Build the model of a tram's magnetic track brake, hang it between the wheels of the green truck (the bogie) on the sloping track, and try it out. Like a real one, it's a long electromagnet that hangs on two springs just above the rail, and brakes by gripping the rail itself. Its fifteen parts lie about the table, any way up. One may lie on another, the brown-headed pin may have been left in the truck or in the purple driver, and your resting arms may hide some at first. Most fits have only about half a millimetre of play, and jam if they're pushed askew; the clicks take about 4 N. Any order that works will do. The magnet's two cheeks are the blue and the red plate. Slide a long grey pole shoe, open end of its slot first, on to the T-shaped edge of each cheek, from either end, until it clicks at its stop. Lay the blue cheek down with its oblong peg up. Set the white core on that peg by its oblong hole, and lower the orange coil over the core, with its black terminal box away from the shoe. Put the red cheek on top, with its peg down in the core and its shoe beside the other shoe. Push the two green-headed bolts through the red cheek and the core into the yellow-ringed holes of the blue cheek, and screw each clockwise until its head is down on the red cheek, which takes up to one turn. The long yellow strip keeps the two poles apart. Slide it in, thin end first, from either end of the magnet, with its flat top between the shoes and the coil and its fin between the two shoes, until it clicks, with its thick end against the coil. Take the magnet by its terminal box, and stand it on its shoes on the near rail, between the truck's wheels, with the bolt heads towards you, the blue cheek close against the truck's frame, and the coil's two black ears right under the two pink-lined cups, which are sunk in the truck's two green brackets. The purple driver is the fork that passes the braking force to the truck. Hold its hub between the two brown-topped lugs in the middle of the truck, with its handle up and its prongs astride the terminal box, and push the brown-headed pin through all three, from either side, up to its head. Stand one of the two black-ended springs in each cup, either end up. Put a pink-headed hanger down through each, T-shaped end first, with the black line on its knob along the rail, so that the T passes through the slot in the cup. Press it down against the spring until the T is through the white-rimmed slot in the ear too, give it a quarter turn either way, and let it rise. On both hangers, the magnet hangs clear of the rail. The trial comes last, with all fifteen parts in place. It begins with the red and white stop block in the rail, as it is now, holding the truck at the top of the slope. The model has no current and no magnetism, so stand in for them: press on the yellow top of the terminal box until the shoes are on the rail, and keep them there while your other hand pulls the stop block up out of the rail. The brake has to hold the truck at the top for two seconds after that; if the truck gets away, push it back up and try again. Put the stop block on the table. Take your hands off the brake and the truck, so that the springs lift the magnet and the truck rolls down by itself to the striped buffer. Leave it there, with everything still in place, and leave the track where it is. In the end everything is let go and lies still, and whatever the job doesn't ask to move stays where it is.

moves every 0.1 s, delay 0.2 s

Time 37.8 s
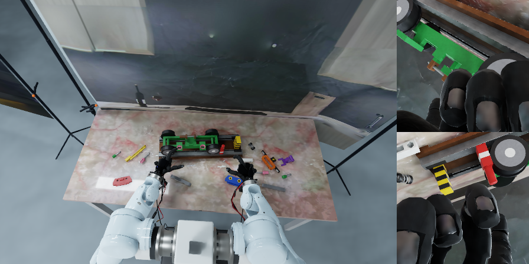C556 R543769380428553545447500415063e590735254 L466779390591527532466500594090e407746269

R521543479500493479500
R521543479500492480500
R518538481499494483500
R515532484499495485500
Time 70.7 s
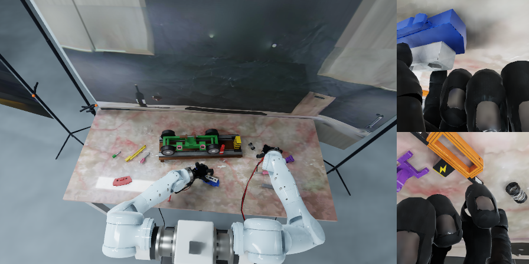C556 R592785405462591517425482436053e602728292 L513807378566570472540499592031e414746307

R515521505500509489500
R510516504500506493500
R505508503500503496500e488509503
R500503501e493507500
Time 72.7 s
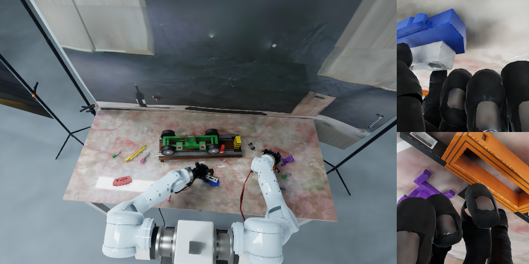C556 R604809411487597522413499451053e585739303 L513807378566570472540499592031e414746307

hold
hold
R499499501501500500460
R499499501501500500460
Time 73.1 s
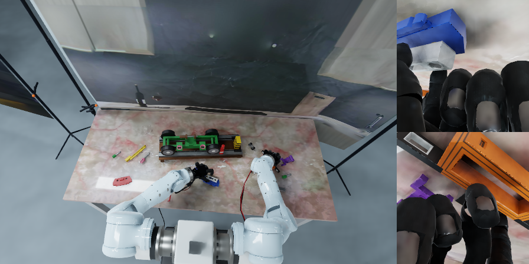C556 R605811412487597522413500451053e584740304 L513807378566570472540499592031e414746307

R500500500500500501466
R500500500500500501466
R500500500500500500466
R500495500
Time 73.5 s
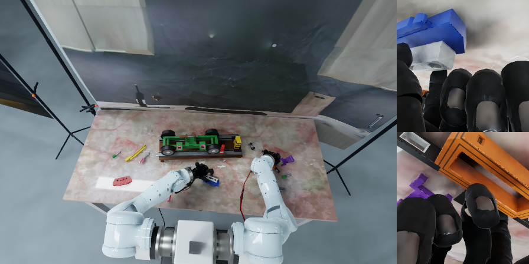C556 R604811412487597523413499451037e584740304 L513807378566570472540499592031e414746307

R500491500
R501482501
R500476500
R500478501
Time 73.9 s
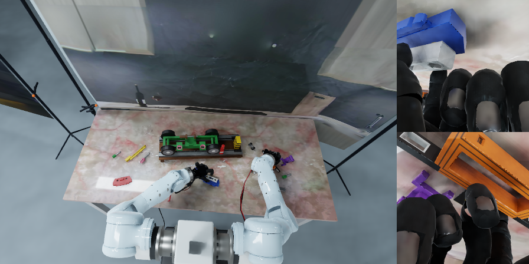C556 R604808412486597522413499452037e585739303 L513807378566570472540499592031e414746307

R499484501
R499493500
R500497501e497503498
Re497503498
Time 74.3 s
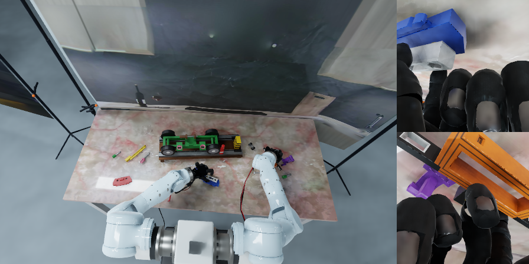C556 R604801412486596523413499451037e588737302 L513807378566570472540499592031e414746307

hold
hold
hold
R491499496500498500490 L497492501
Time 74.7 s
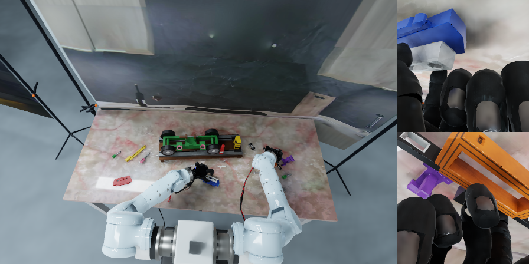C556 R604800412487597523413500451037e587738302 L513807378566570472540499592031e414746307

R482498492500496500490 L494484502
R472497490500494500490 L490479504
R468496488500493499490 L489478504
R472496490500494499490 L491482504
R472496490500494500490e496506488 L494488503
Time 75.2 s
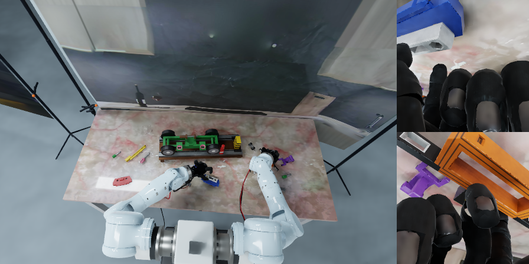C556 R596800409485597522416499446037e588739298 L511800379566570472541499591031e410744307

R469495489501494500490e495507487 L495491502
R465496488500494501490 L495492502
R466496488500493500490 L490492502
R465495488500492500490 L485493501
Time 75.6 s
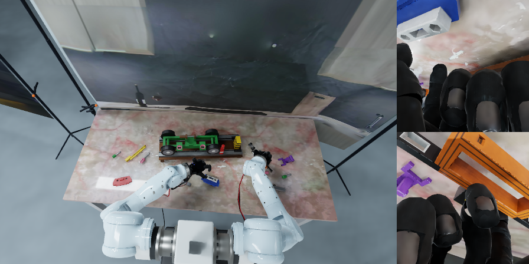C556 R584798405484597521420500440037e588740294 L509795380566570472541499591031e407743307

R466496487500493500490 L482494500
R466496487501493500490e491508489 L477492499
R465497487500493500490e489509489 L471489500
R465497487499494501490 L468489500
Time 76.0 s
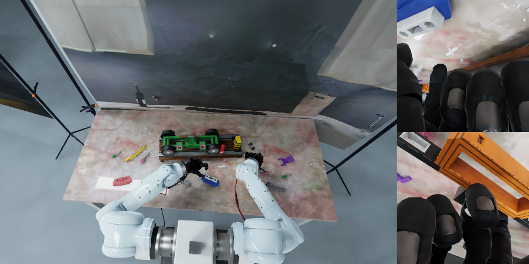C556 R572796401482597519426500433037e588741291 L504792380566570472540499591031e404741306

R467497489500493501490 L467489500
R466500488500493501490 L466488499
R467501487500493500490e488508491 L464487500
R477501491500495500490e488508492 L476492500
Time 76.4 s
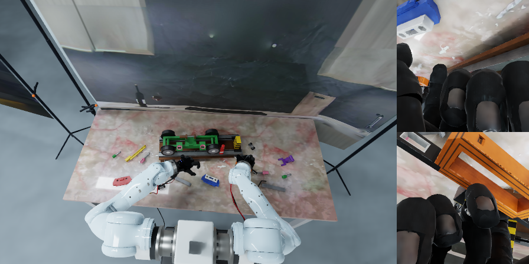C556 R557795396480597517433499425037e584744288 L491787380566570472540499591031e395736303

R478503491500496501490 L476492500
R474502491501495500490 L472488498
R466504488500493500490 L464487501
R478502492500496500490 L476491500
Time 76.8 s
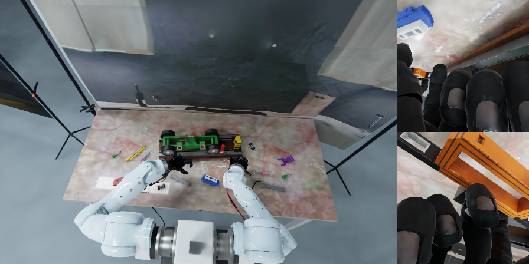C556 R547796392479597516439500421037e581746286 L480782380566570472541499591031e388731300

R478503492500496500490 L476492500
R472503490500494500490e487506493 L472488498
R466504487500493501490e485507492 L464487501
R478503491500496501490 L476492500
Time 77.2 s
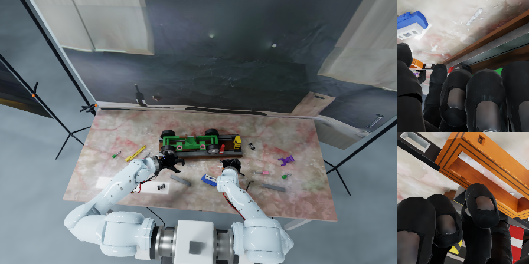C556 R537797389479597514445500417037e578747285 L469777380566569472541499591031e382724297

R479503492500496500490 L476492500
R472503490500494500490 L471489499
R469504488500493500490 L466488501
R479503492500495500490 L475493500
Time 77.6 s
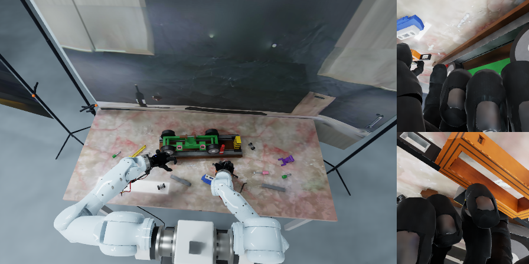C556 R526799385477596512451499413037e574749283 L458773381566569472541498591031e377717295

R482503493500496500490 L479495500
R483502494500497500490 L481494500
R484502494500497500490 L482495501
R487501496 L485496500
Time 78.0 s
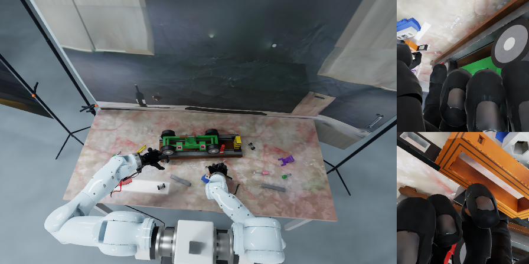C556 R518800382476597511457499410037e571750283 L449769381566570472541498591031e373711293

R489501497500498500490 L488497500
R493500498 L492499500
R495500499e495502496 L493499500
R493500499501498500490e494502496 L492499500
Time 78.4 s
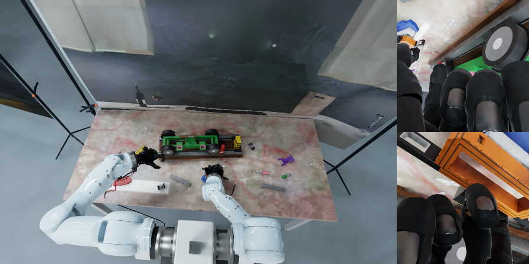C556 R513801381476597510459499409037e569751283 L444767381566570472541498591031e371707293

R493501498 L491498500
R494501497 L492498500
R493500497500498500490 L492498500
R496501498 L495500500
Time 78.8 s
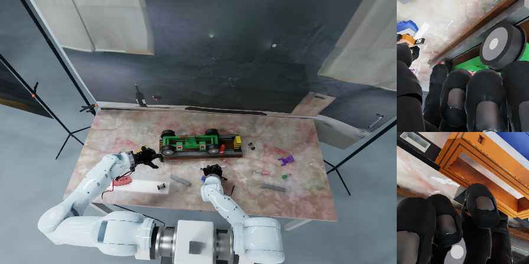C556 R511801380476596510460500408037e567752283 L442766381566570472541498591031e371706292

L497501500
hold
hold
hold
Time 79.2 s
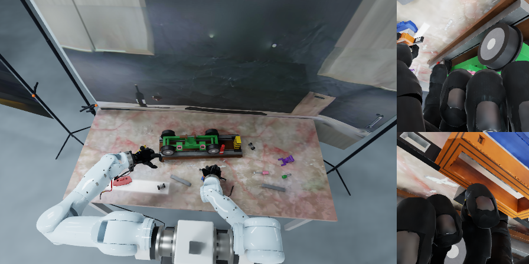C556 R510801379476597509462499408037e567752282 L440765381566570472540499591031e370705292

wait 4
R500501501
R500502501500501500490
R500503501
R500503501501501500490
R500503501
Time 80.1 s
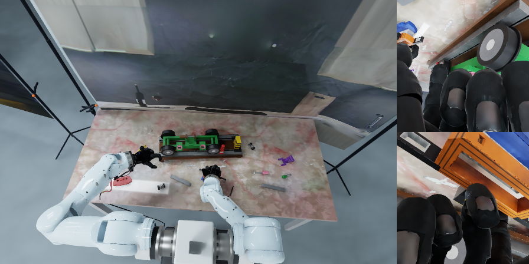C556 R510802380476597509462499408037e567752283 L440766381566570472540499592031e370705292

R500503500
R500503500
R499504499
R499504499
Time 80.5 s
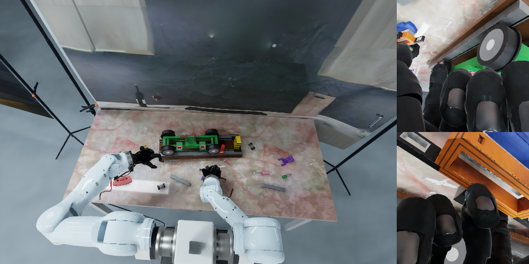C556 R510803380476597510461500408037e566752282 L440766381566570472540499592031e370705292

R499504499
R500504500
R500504499
R500504499
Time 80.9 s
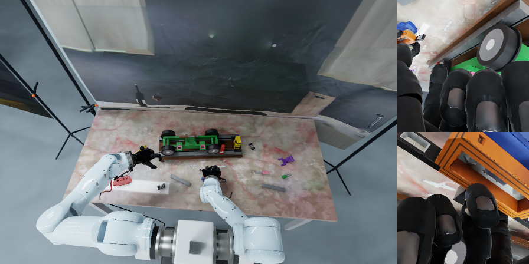C556 R510804380476597511461500408037e566752282 L440766381566570472540499592031e370705292

R499504500
R500505500
R500504500
R500504500
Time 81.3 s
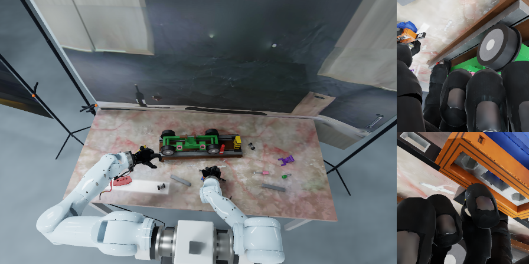C556 R510806380476597510461500408037e566752282 L440766381566570472540499592032e370705292

R500504499
R500503499
hold
hold
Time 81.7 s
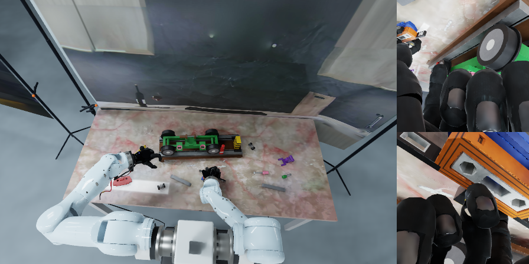C556 R510808380476596511461500408037e565752282 L440766381566570472540499592032e370705292

hold
R500500500500500500520 L491504499500498500532
R500500500500500500520 L483508497500495500532
R500500500500500500515 L474514495499493501513
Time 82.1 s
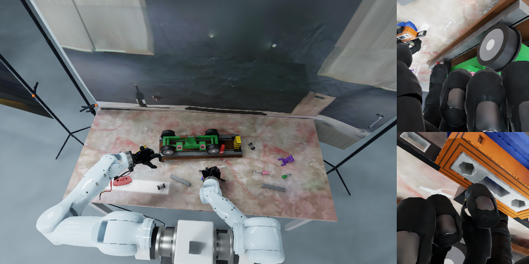C556 R509808380476596511461500408037e565752282 L439766381566570473540498592041e370704292

L469517493499492501500
L474514494499493501500
L474514494499493501500
L471515494500492500500
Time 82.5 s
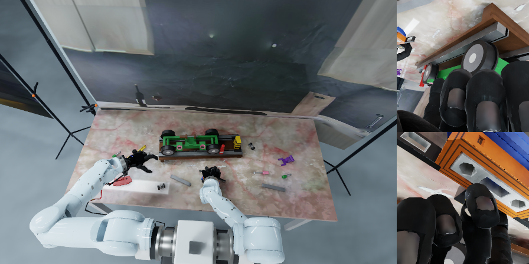C556 R509808380476596511461500408051e565752282 L430770379568570479531498595062e368699289

L468517493499492501500
L468518492498492501500
L468517493499491501500
L469517492499491501500
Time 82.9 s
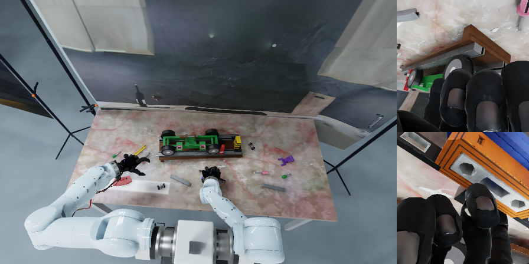C556 R509808380476596511461500408051e565752282 L418776378570570486521498598062e367694288

L469518492499492500500
L467518492499492500500
L469517492499492500500
Re496501496 L470517492499491501500
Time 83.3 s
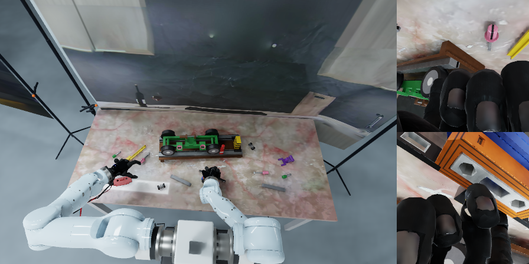C556 R509808380476596511461500408051e565752282 L405782376571570495509499600062e367692287

Re496501496 L470518493499491500500
L470518493499492500500
L470517493500491500500
L470516493500491500500
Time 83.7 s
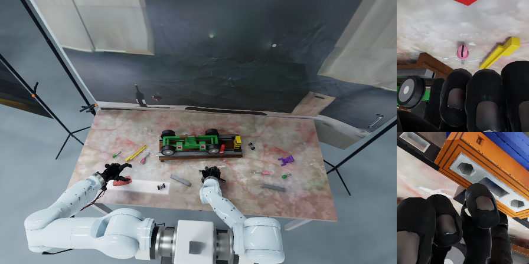C556 R509808380476596510461500408051e564752281 L392788373571570503497500600062e367694286

L473516493499492500500
L483510496499495500500
L486508497500496500500
L486507497500496500500
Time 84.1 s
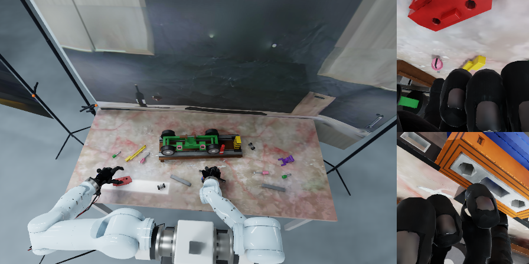C556 R509808380476596511461500408051e564752281 L381794371570571510486500599062e368698285

L488507497500496500500
L490506498500497500500
L492505498
L496503500500498499500
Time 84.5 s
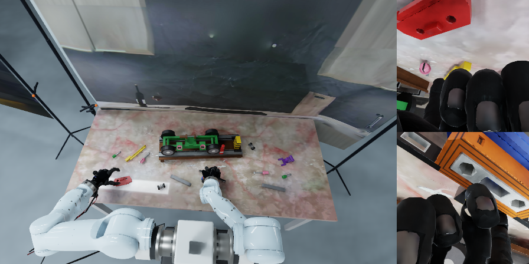C556 R509808380476596511461500408051e564752281 L375797370569571514481500598062e369700284

L496503500
L495504499500498500500
L494504499
L494504499500498500500
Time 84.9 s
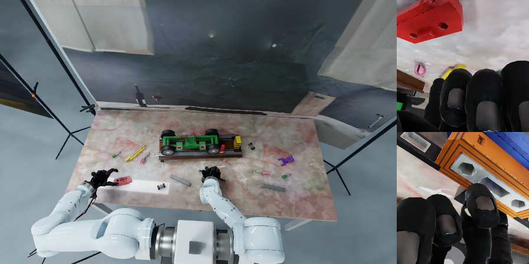C556 R509808380476596511461500408051e564752281 L373798370569571515479500598062e369702283

L496502500
hold
hold
hold
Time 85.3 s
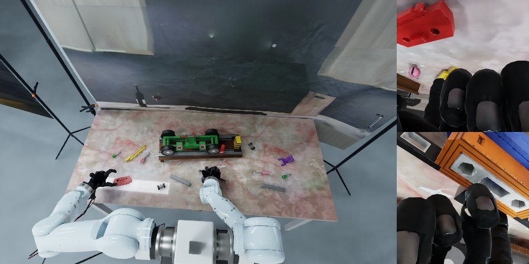C556 R509808380476596511461500408051e564752281 L371799369568571516477500597062e369703283

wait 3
L503504500
L505508501
L507515501
L508518502
L509520502
